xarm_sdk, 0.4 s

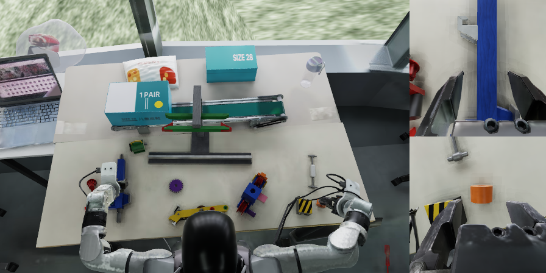R 195 -404 52, 33 14 -93, -36 -90 -26, 51. L 306 332 33, 50 3 -87, 5 -100 0, 51. Camera -30 8 1063, 45 0 -90, -3 -100 -2
right.set_servo_cartesian([194.8, -404.2, 51.7, -164.5, -14.0, -25.8])
right.set_gripper_position(529)
left.set_servo_cartesian([306.4, 331.8, 32.9, -179.8, -30.0, 2.9])
left.set_gripper_position(527)

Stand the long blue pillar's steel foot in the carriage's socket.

right.set_servo_cartesian([195.0, -404.0, 51.8, -164.5, -14.0, -25.8])
right.set_gripper_position(539)
left.set_servo_cartesian([306.2, 341.5, 36.9, -178.9, -30.9, 3.8])
left.set_gripper_position(516)
